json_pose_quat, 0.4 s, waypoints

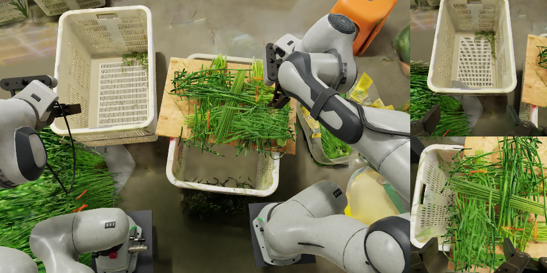R 403 -271 659, 3 27 -96, 100 -9 0, 88. L 352 370 743, 49 -1 -87, 2 -100 3, 88. Camera -27 -32 1526, 32 -2 -95, -7 -100 0
{"right": {"position": [0.403, -0.271, 0.659], "rotation": [0.090, -0.730, -0.670, -0.101], "gripper": 0.088}, "left": {"position": [0.352, 0.370, 0.743], "rotation": [0.011, 0.968, 0.014, 0.251], "gripper": 0.088}}

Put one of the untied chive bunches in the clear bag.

{"right": {"position": [0.432, -0.241, 0.624], "rotation": [0.059, -0.495, -0.866, -0.028]}}
